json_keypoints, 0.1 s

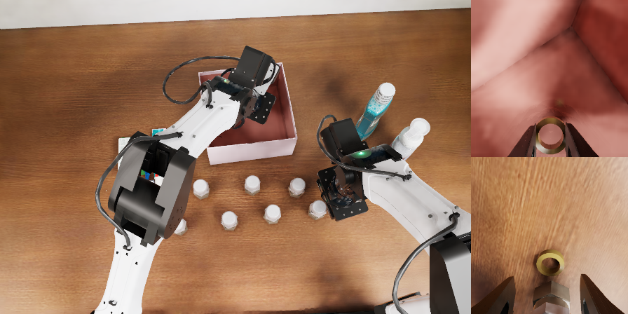R 253 -183 37, 4 0 -100, -96 -27 -4, 44. L 497 -32 33, 43 -24 -87, -49 -87 0, 19. Camera 18 17 894, 37 0 -93, -4 -100 -2
{"right": {"points": [247.7, -183.1, 157.2, 283.5, -173.9, 38.6, 222.1, -191.2, 36.0]}, "left": {"points": [445.5, -3.5, 137.0, 487.4, -49.5, 32.5, 506.6, -15.1, 32.5]}}

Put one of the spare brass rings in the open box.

{"right": {"points": [247.0, -184.5, 155.4, 282.7, -175.7, 36.8, 220.7, -192.8, 34.3]}, "left": {"points": [447.4, -2.1, 136.8, 492.3, -42.8, 32.2, 505.9, -17.9, 32.2]}}
